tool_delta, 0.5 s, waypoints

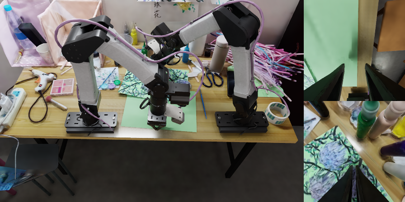R 20 736 807, -36 86 36, 71 0 71, 6. L 23 746 486, -1 100 1, -10 0 -99, 45. Camera 784, 0 78 62, 100 0 0

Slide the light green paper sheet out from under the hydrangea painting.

R493497508500500500499 L502503511501501499499
